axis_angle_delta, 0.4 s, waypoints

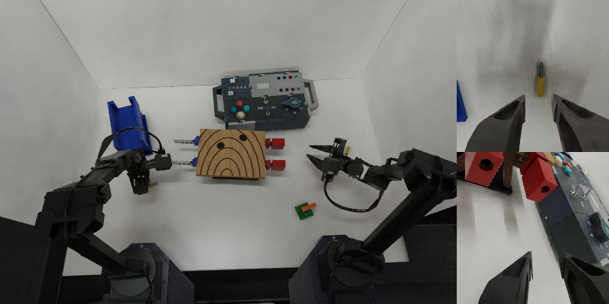R 362 -264 98, 59 68 -43, 74 -26 62, 26. L 296 313 63, 2 -1 -100, -98 -19 -2, 25. Camera -20 32 1017, 39 -1 -92, -4 -100 -1

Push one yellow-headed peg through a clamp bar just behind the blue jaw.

right rotation: -0.07 0.24 -0.97 0.6; gripper: 2.6
left position: -1.0 1.2 -1.0; rotation: 0.22 0.63 0.74 2.2; gripper: 2.4
